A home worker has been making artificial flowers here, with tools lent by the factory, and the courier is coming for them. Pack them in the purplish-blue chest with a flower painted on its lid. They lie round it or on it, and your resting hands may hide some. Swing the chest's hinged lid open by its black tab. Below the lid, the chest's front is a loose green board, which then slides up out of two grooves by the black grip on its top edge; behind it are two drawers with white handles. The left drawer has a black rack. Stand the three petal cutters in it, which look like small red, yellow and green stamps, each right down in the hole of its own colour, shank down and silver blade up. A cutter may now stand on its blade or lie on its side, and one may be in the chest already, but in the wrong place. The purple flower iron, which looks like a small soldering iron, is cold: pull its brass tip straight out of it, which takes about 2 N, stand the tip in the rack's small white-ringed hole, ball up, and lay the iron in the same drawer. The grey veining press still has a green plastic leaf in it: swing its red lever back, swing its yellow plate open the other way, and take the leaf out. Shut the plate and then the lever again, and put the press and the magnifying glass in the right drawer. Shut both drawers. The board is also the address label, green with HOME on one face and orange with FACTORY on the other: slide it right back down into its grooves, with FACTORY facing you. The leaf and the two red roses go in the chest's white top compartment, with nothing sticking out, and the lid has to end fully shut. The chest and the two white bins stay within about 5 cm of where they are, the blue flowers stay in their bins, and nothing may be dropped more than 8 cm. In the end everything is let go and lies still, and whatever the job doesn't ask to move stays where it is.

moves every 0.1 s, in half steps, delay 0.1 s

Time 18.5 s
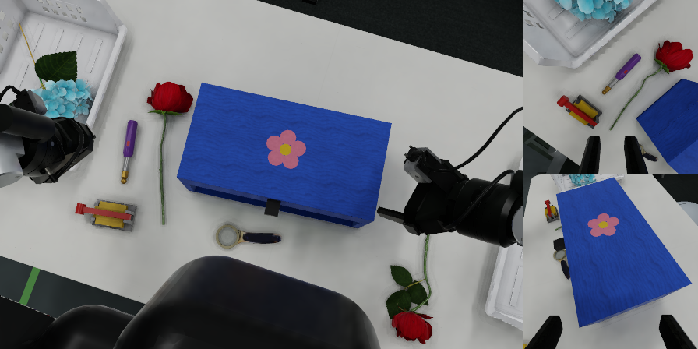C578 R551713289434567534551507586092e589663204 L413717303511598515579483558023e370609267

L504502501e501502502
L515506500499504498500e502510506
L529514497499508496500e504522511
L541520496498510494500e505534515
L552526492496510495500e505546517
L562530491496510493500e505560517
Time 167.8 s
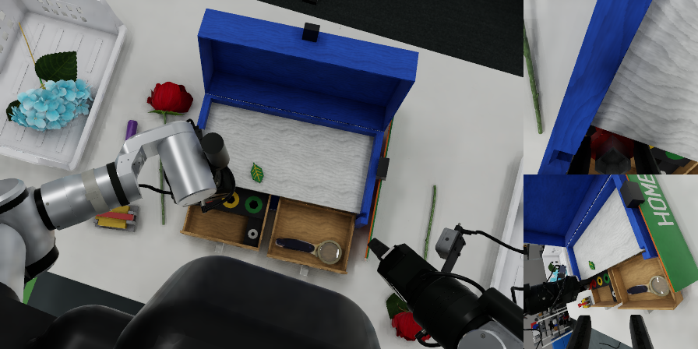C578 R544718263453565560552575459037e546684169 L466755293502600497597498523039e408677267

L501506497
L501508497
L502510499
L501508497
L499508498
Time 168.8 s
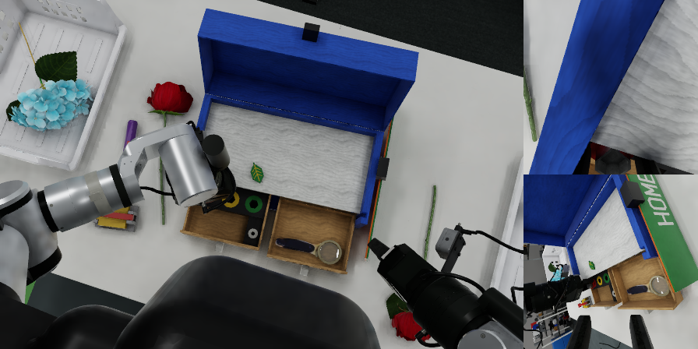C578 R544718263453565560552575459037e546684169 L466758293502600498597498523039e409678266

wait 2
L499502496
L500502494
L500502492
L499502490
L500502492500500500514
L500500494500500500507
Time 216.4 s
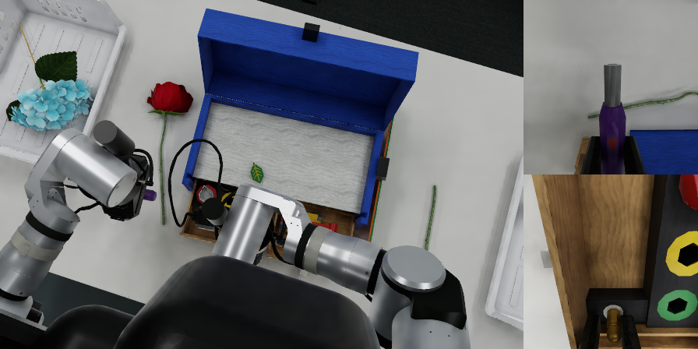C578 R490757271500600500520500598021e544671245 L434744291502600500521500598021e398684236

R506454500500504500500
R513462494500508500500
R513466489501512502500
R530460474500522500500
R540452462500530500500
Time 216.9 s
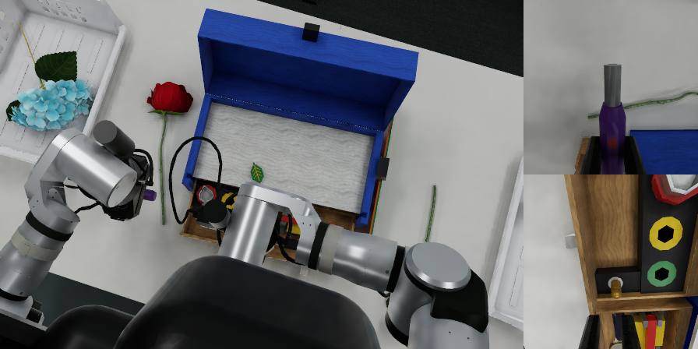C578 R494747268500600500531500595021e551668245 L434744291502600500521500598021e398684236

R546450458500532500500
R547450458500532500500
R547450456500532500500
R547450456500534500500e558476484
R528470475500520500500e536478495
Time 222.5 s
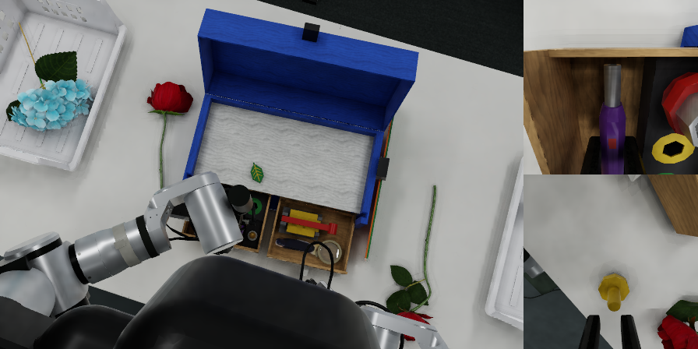C578 R536753225500600500573500569021e590661207 L476764276502600499521500598021e417688249

L502502499502500499508
L500500500502500499506
Le494498508
Le496496508
hold
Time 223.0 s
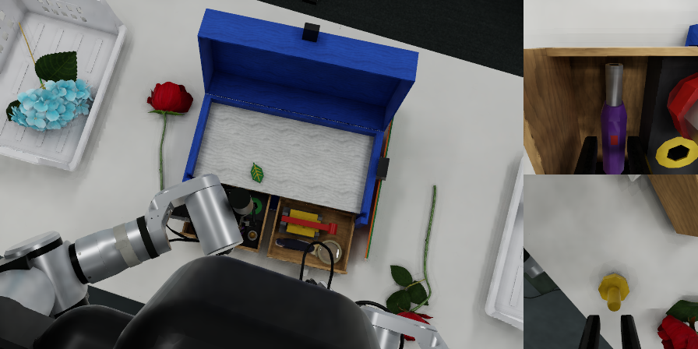C578 R536753225500600500573500569021e590661207 L476764276502600500521500598029e417687250

L500470500
L500440500
L501438502
L503448501
L507454496
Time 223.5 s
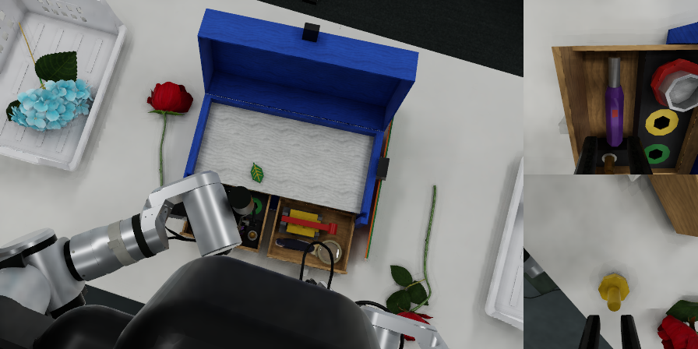C578 R536753225500600500573500569021e590661207 L477753275502600500522500598029e416687251

L511456494
L520446485e508492525
L529434478e514492531
L519460486
L507488496
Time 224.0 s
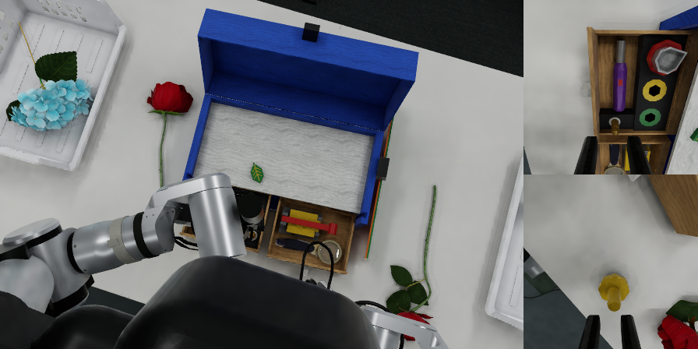C578 R536753225500600500573500569021e590661207 L481740272502600500521499598029e417686254

hold
hold
R501506502500484500517
R501512504500470500517
R501514504500466500510
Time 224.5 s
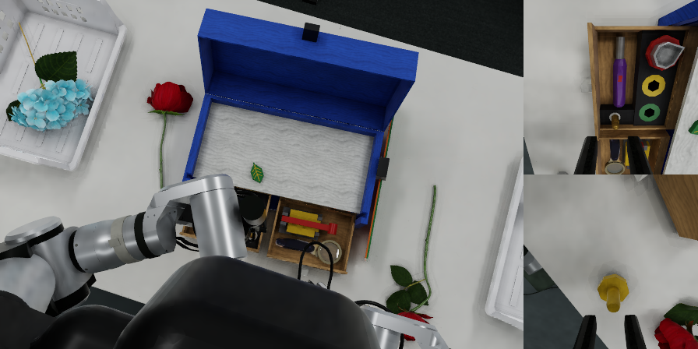C578 R536754225500600500565500576036e590661208 L481740272502600500521499598029e418686255

R499514504500464500500
R499516504500476500500
R499520503500490500500
R498526501
R497528499
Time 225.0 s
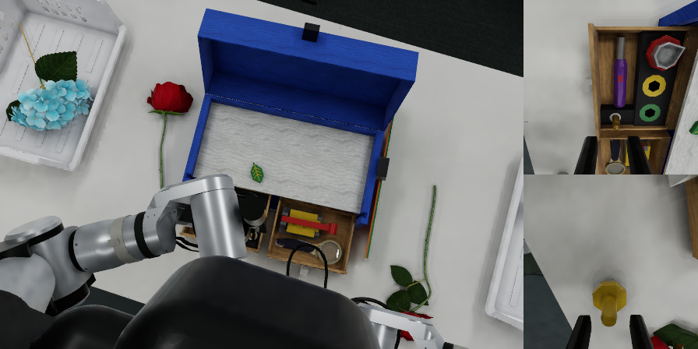C578 R537759226500600500551500586037e589661210 L481740272502600500521500598029e418686255

R497520497
R496510495500498500462
R495502497500498500462
R495500497498500501477
R497500497498500501485
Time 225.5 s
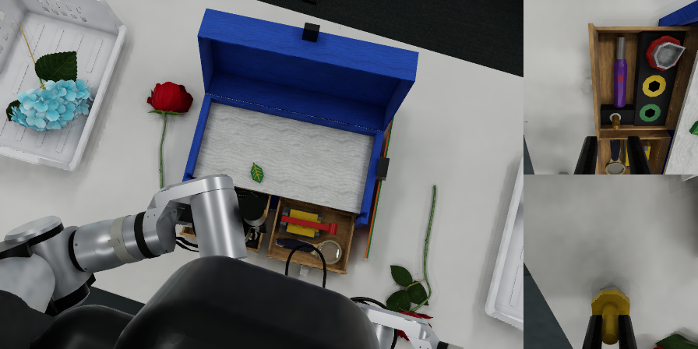C578 R536761226500600500550500587016e588663211 L481740272502600500521500598029e418686255

R497500499500500500485
R498500501500500500485
R497486499
R497470499
R499464503503500501490
R500466506
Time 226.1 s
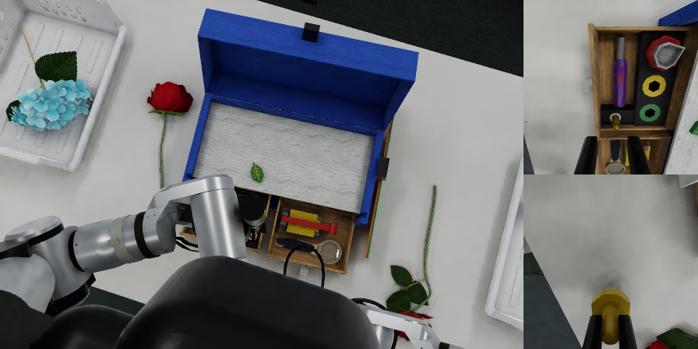C578 R535757226500600500550500587016e589661211 L481740272502600500521500598029e418686255

R497472509504500505490
R490474514506502506490
R472462525513502515490
R455450537520500525490
R452444540521502527490
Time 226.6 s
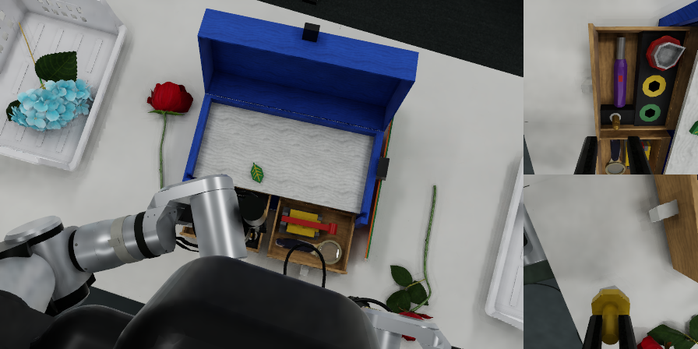C578 R529748231487599510550498587016e592657209 L481740272502600500521500598029e418686255

R453446538520502525490
R451446538523502526490
R451446538521502527490
R473468521511500515490
R495490506
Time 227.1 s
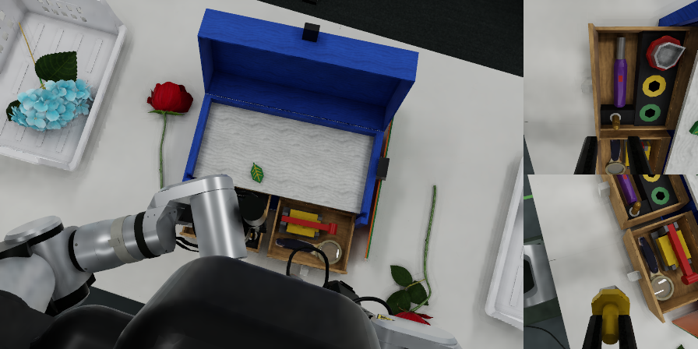C578 R517735240467591526552494585016e595653206 L481740272502600500521500598029e418686255

hold
hold
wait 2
R501500502e499500498
R504502507502504499490e500502500
R511506513505508496490e498502501
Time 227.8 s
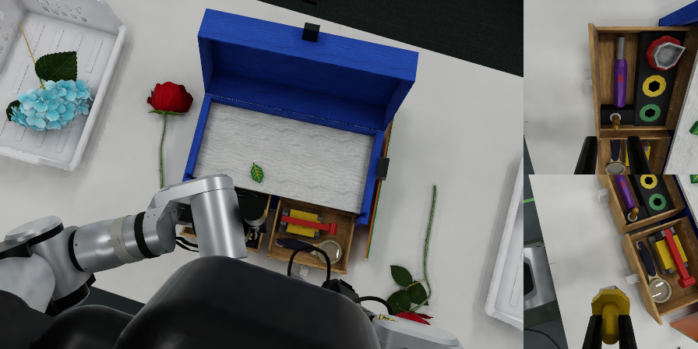C578 R518735241468591527553493585016e595653205 L481740272502600500521500598029e418686255

R516512518507508496490e498504501
R518512524509510495490e497504503
R522514529511514494490e497506503
R525514534515514493490e495508504
R529514539517516493490e495508504
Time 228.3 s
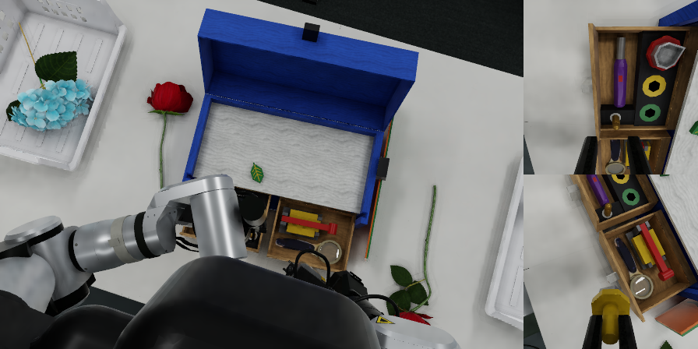C578 R523738248476589540561482577016e594654206 L481740272502600500521500598029e418686255

R528510542519516494490e495508506
R526508544522516497490e495508506
R527504546523516499490e495508506
R525500547525516499490e494510506
R523496547527516500490e492512507
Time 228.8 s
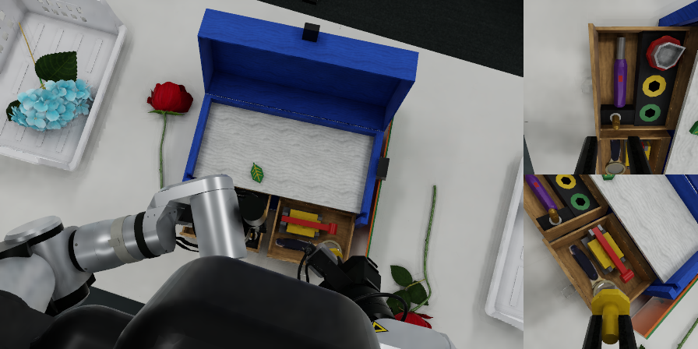C578 R531739260486578560572466561016e593655207 L481740272502600500521500598029e418686255

R516492545528512504490e494510506
R511486543532510507490e494510506
R504480541532508509490e492510507
R496478535531502511490e492510507
R489474531532500515490e492510507
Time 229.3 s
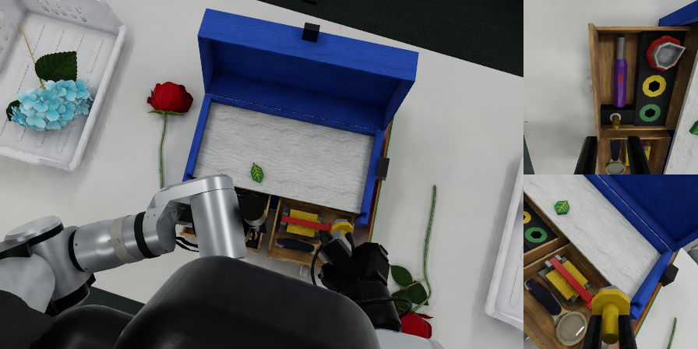C578 R533734271487557581580458543016e592658208 L481740272502600500521500598029e418686255

R482472522531496518490e492510507
R474470517529492518490e492510507
R469468510529488520490e492510507
R462468499526486521490e492510507
R459470490522482522490e492510507
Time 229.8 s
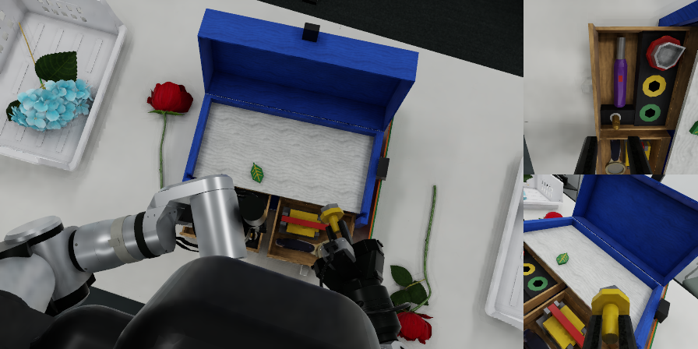C578 R526725274472529591585463538016e590660209 L481740272502600500521500598029e418686255

R455470483520478523490e494508506
R455474476517476522490e494508506
R453476471514474523490e492508507
R453480464511474522490e494508506
R456482459509474520490e493508504
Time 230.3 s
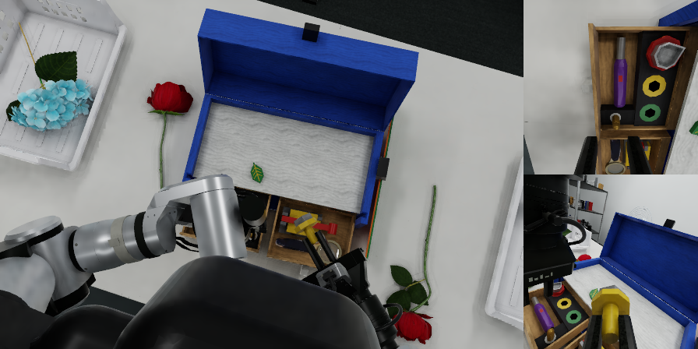C578 R514718267448507585581475552016e588662211 L481740272502600500521500598029e418686255

R459484456506474519490e493506504
R464488459505474515490e495506506
R468492460502476514490e495506506
R473494462502478512490e495504504
R478494465501482510490e495504504
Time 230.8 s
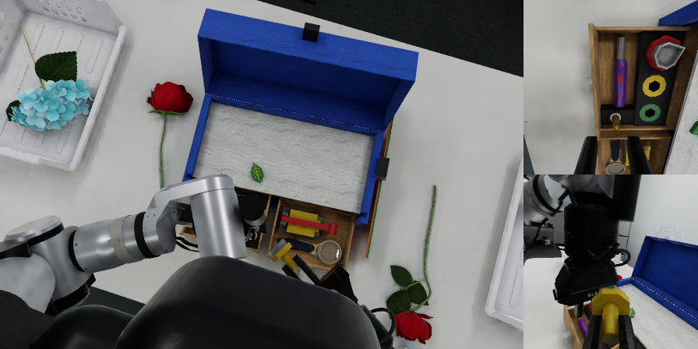C578 R505715256429495571570485569016e587663212 L481740272502600500521500598029e418686255

R483496472500486508490e497502503
R487498479500488506490e497502503
R493498490499494503490e499500503
R497498497e501500502
hold
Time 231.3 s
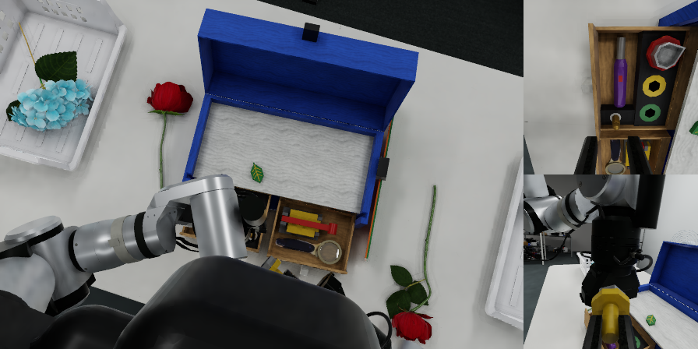C578 R502714251424492565565488575016e587664212 L481740272502600500521500598029e418686255

hold
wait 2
L500492500
L500486500
L501482502
L501482504497498499500e494484533
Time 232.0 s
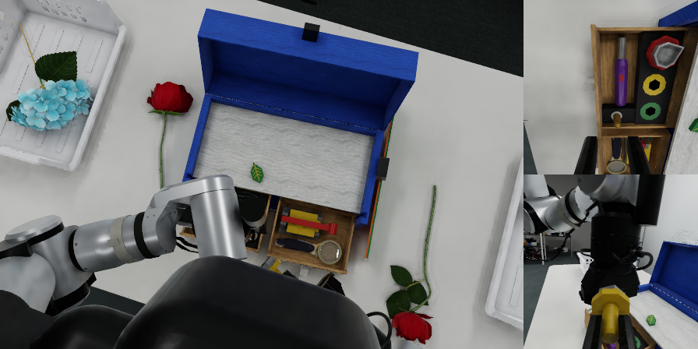C578 R502714251424493565565488575016e587664212 L481738271502600500522500598029e417685256

L502482506497496499523e490480541
L500484506499500498523
L502456499486494494514
L500426500474486489500
L505412509472480486500e485470547
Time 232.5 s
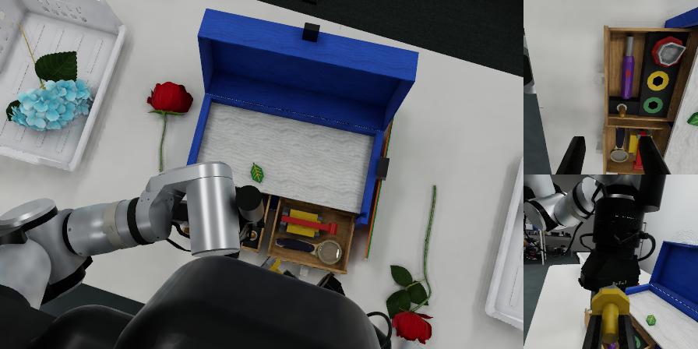C578 R502714251424493565565488575016e587664212 L481729270506599488516511598052e416681263

L504414507470480486500e478462557
L500414515473484488500
L502414512472482486500
L503448510487488492500
L501484510e492488513
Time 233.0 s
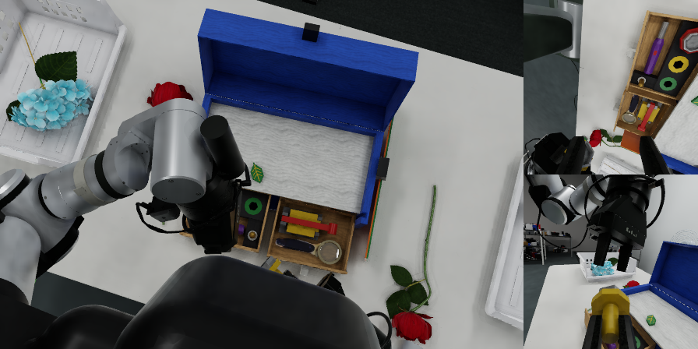C578 R502714251424493565565488575016e587664212 L481709270519592466505534594052e413676271

L501498504e494492508
hold
hold
hold
L503504495493498498500e499502496
L507508487480494496500e502510487
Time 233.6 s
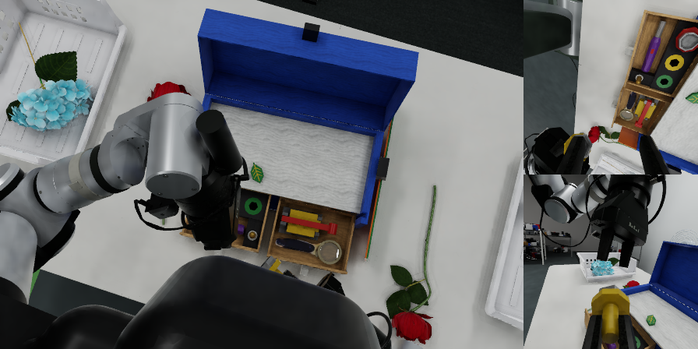C578 R502714251424493565565488575016e587664212 L482709270520592465504535594052e412675271

L512514477464488492500e504522474
L520516471448478487500e506530460
L525514467436472483500e507534450
L528510470430466478500e509536443
L528506476427460475500e507534437
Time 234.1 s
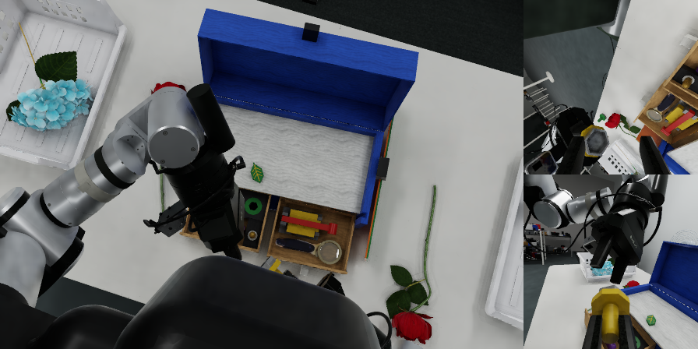C578 R502714251424493565565488575016e587664212 L487712262539562432497574567052e414681262

L525504486428454472500e507532435
L518504498435454474500e507526437
L513504507445458478500e508520447
L507504510457464482500e506514458
L503506510474476491500e502508474
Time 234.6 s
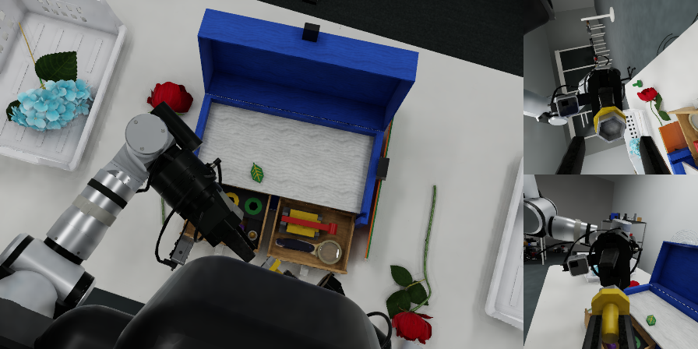C578 R502714251424493565565488575016e587664212 L492712261573512432501598519052e416687250

L500504506491490497500e501504489
L500500506
L499498504
L499498504
L499498504
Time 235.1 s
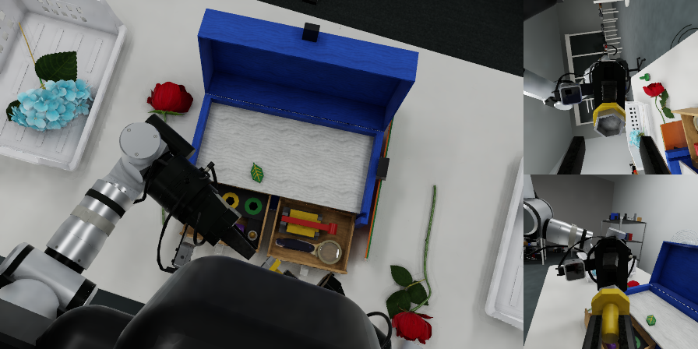C578 R502714251424493565565488575016e587664212 L492713261576508435502599514052e416688247

L499498504
L499498504
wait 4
L506500494
L512500490
L510500491
